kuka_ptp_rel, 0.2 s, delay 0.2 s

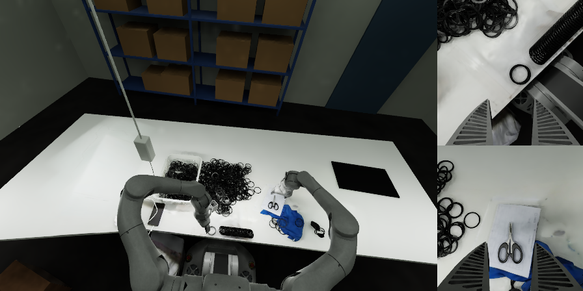R joints 28 -55 -113 -78 146 -45 -48, 618 -342 142, 27 -5 -96, -21 -98 -1, 79. L joints -43 38 131 -117 -139 51 36, 365 132 111, 0 0 -100, -70 -71 0, 76. Camera -51 35 1280, 68 5 -73, 10 -99 3

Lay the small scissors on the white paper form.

R: PTP_REL {A1 0.06, A2 -0.05, A3 0.01, A4 -0.16, A5 0.09, A6 0.06, A7 -0.12}
R: GRIP(81.6)
L: GRIP(76.2)
